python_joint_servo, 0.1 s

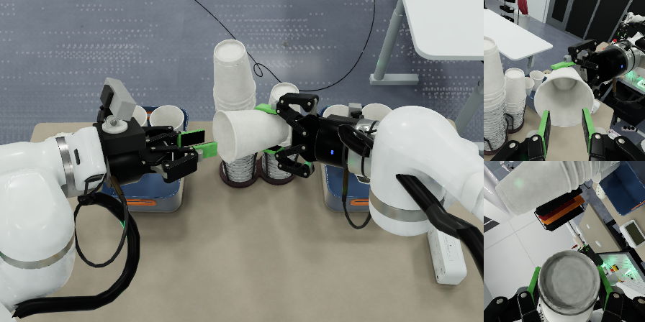R joints 28 -19 2 -129 96 147 15, 496 -30 411, 44 86 -26, -52 1 -85, 68. L joints -42 -34 10 -137 -76 151 72, 439 65 444, 41 -87 -27, -81 -48 33, 44. Camera 0 -4 1058, 55 1 -83, 0 -100 -2
right.servo_j([0.497, -0.330, 0.037, -2.249, 1.679, 2.572, 0.256])
right.gripper.move(0.068)
left.servo_j([-0.740, -0.586, 0.179, -2.387, -1.330, 2.637, 1.249])
left.gripper.move(0.044)

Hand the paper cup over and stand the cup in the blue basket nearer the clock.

right.servo_j([0.497, -0.330, 0.037, -2.249, 1.680, 2.573, 0.255])
left.servo_j([-0.782, -0.486, 0.178, -2.317, -1.403, 2.674, 1.306])
left.gripper.move(0.045)
